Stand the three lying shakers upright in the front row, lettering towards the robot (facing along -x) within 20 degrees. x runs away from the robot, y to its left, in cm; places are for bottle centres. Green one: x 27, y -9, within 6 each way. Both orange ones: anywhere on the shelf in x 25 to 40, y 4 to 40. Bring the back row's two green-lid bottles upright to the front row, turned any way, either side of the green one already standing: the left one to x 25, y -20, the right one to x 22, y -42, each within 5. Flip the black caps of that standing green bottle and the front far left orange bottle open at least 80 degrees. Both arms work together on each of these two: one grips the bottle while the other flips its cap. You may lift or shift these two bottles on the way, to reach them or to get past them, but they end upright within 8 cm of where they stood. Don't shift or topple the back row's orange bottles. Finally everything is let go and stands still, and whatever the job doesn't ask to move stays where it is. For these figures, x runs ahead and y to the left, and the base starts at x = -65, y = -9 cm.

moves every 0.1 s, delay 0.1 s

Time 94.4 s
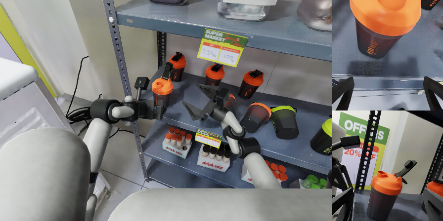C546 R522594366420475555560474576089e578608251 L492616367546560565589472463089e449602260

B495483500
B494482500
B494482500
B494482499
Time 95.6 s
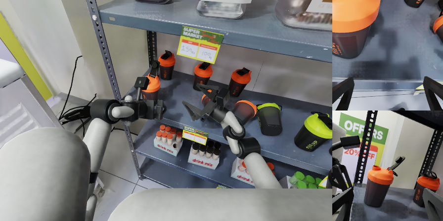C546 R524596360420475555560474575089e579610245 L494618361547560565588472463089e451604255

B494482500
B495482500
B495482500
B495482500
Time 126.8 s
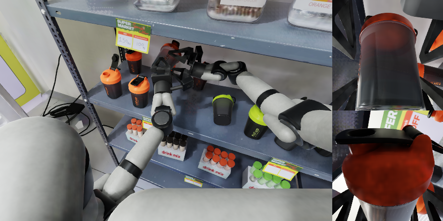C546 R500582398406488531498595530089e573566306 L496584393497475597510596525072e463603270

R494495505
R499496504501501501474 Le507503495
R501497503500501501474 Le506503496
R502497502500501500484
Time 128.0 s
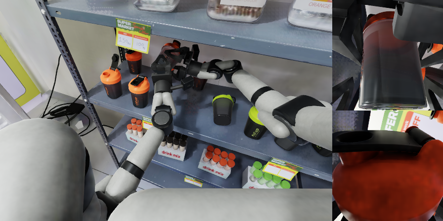C546 R498581399406487532497595530078e571564307 L497583393497475597510596525089e464604270

R500497500
L499501497
L500501495
L500503487
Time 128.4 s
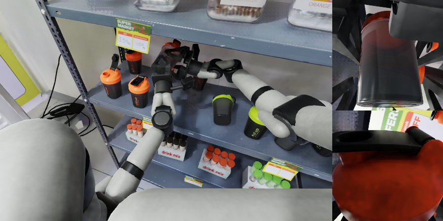C546 R498581399406487532497595530078e571564307 L497583392497475597511596525089e464604268

L500504482
L501507479e499507479
L501507478e501507478
L501505484
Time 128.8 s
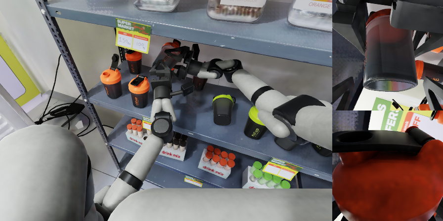C546 R498581399406487532497595531078e571564307 L496585384496475597510596526089e463606263

L501503490
R499501500502500499490 L501502490
R499502499503501498490 L502502487
R499504497507501495490 L499508477497500500500
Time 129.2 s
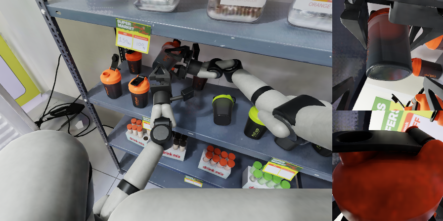C546 R498580400406487533498594533078e571565307 L497586380497475597510596525089e463608257

R500509495510501492490 L495512468496499500500
R502511496507501494490 L496512476496500500500e497503474
R504511496507501494490 L493517479494499500500e496502474
R504512495510501492490 L488517476492498500500
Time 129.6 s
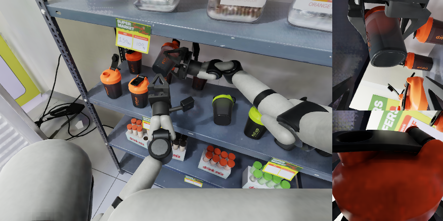C546 R498582399406491533507589544078e575567304 L495591370497481598512597519089e460609247

R503510494510500492490 L486518475491498500500
R505513493512501491490 L484523478489498500500
R505515491515501489490 L480524481487496500500
R504512493509500493490 L485515489492497501500
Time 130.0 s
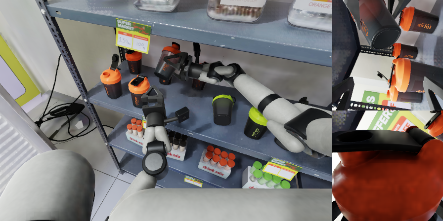C546 R499586397406497534519577560078e579570302 L488599362493496600512599505089e457608238

R504514493508501493490 L492508494496499501500
R503514491514501490490 L492505496496499500500
R501518488516501488490 L495503497497499500500
R501522488515502488490 L498501498e493496502
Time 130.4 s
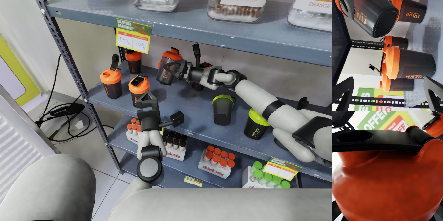C546 R500591394406502535529562573078e583573298 L486602360492501600512599500089e454607235

R500522488515503488490e508514486 Le492496504
R499521488516502488490e506513486
R498521487516502489490 L500497501
R498522487516503489490 L500498500
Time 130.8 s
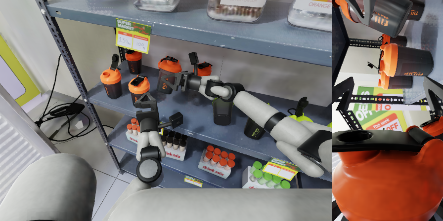C546 R499598389409507540540538584078e586577293 L485603359491502600511599499089e453607236

R497523486516503489490
R497524486516503490490
R498523489512502492490
R498521492508501494490
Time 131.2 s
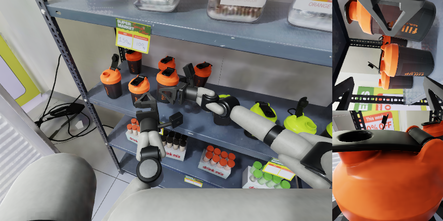C546 R498606384411509545546513588078e587581289 L485602359491502600511599499089e452607236

R499517494506501495490 Le494496505
R500513497504502497490 Le493496505
R498512496
R498511498501500499490
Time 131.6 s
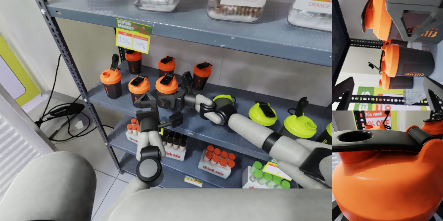C546 R498611383413510548548506587078e586583287 L485602359491501600511599500089e451606237

R498510498
R497508497501500498490
R497508497
R498507498
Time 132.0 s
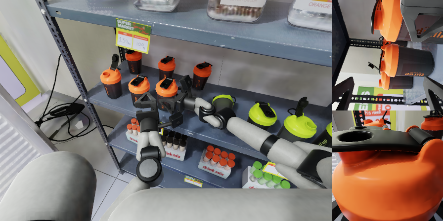C546 R498614382413510548549504587078e585584287 L485602359491502600511599500089e451606237

R499507499 Le494496505
R498505499 Le494496505
R498503499 L500498501
R498501499
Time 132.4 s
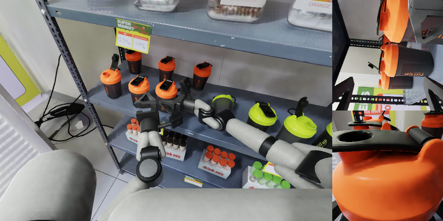C546 R498616382413511549549504587078e585585287 L485602359491502600511599499089e450605238

R498501498
R498501498
R499501499
hold
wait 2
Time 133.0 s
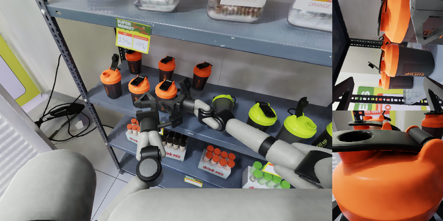C546 R497616382413511548549504587078e585585287 L485602359491502600511599500089e449605238

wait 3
R499500499500499500514 L501500499500502501500
R499499499500500500513 L501502498500503502500
R500499500501500500510 L500504495499506505500
L500507493499509508500
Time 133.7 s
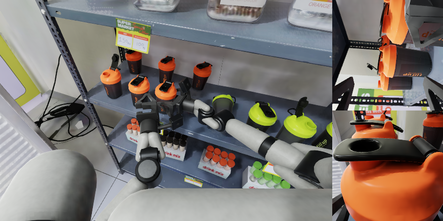C546 R497616382413511548548503588088e585585287 L486604359495502600508600498089e446603238

L500508492498510509500
L502511491498510509500e471481501
R504500499 L502507493498508506500e477484503
R507499497 L501502496499505505500
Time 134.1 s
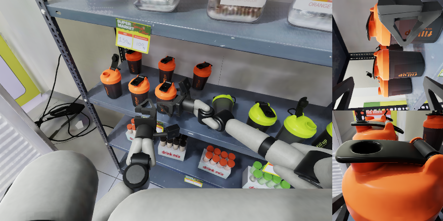C546 R497616382413510548548503588088e586585286 L485609356507505600496600495089e438599237

R516498491 L502498498500503502500
R525496486500501501500 L501497500
R530496481500505501500 L501497500
R531498478500508501500 L500496501
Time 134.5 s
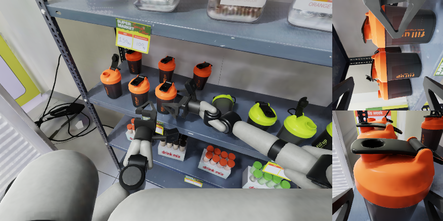C546 R505614377414509550551502586088e592584282 L486609355509506599494600495089e435597238

R521500483500505500500 L501496501e495494506
R518500484500509501500 L501496500e494494507
R518494481502514503500 L500497500
R515495476502515504500
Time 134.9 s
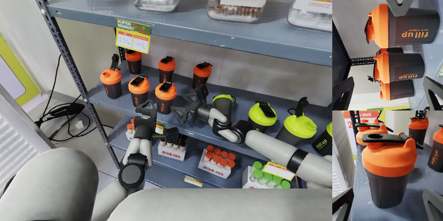C546 R512612370421505562562502579088e599583275 L486608355510505599494600496089e434596239

R516500479501516503500
R509499488500510502500
R507498489501508502500e501507485 Le495494507
R510496491502510502500e500510482 Le495494507
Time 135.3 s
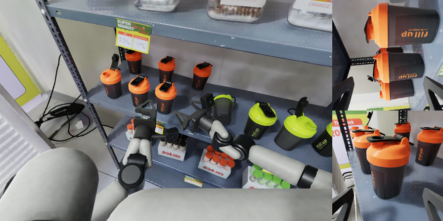C546 R516611364433502574574504567088e602584267 L486608355509505599495600495089e433596239

R509499489500511503500 L500498502
R506500493500506501500 L499499501
R505498495501505501500
R506497496501506501500e496510485
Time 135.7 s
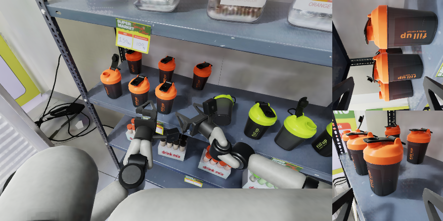C546 R519611361441499581581505559088e602588262 L487608355510505599494600495089e432595240

R506497494501506502500e494514480
R506498494500506502500 Le496495506
R503499496500504501500 Le495494507
R502497498500503500500e492511485
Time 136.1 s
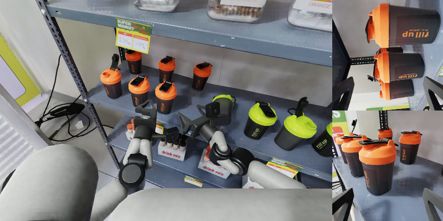C546 R521611359447497585585506553088e600592256 L486608355510505599494600496089e432594241

R503497497501504501500e489515480
R500498496500502502500
R498500497
R499497500
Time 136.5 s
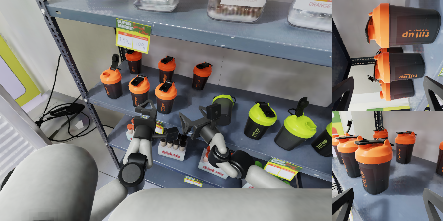C546 R523611359451497587587507549088e598595252 L486608355510505599494600496089e431594242

R499496500
R500497500
R500497500
R499497500
R499498500
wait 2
B500502494
B500506489
B499509485
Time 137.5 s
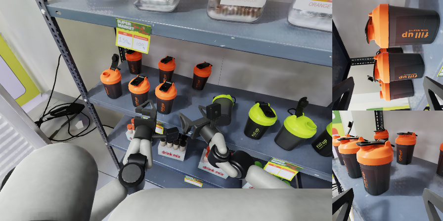C546 R523610359451497587587507549088e598595252 L487608355510505599494600496089e430593243

B499512482
B498513481
B498513481
B498514481
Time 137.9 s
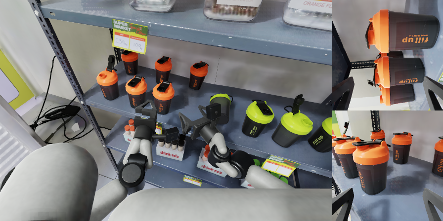C546 R523610358451497587587507549088e597595252 L487608355511505599494600496089e430593243

B498513481
B498514481
B498514481
B498514482
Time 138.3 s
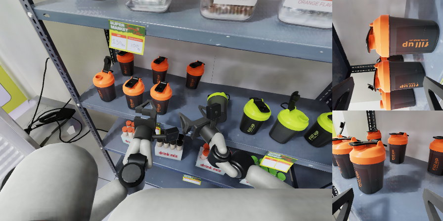C546 R524609358452497588588507548088e598593251 L488606356512505599494600496089e430592244

B498514481
B498513481
B498513481
B497513481
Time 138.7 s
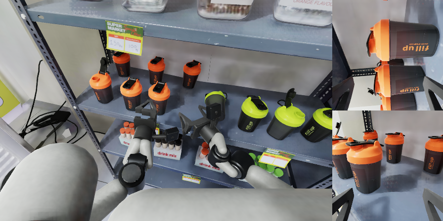C546 R525610359452497588588507548088e599594251 L489607356512505599494600496089e431593244

B497513481
B497513482
B498513482
B498514481
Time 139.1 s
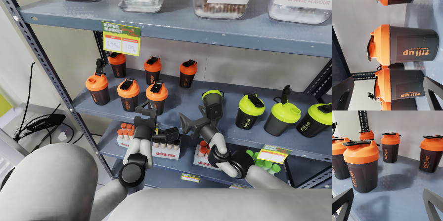C546 R518611358452497588588507548088e592595250 L482608356512505599494600496089e424594244

B498514481
B498514481
B497513481
B497513482
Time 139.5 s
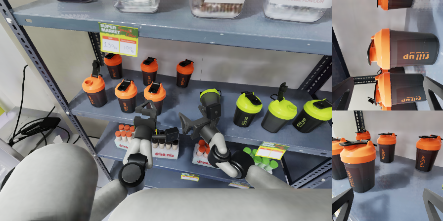C546 R522613356453497588588507548088e595598248 L486610353512505599494600496089e428596241

B497513481
B498513481
B498514481
B498513481
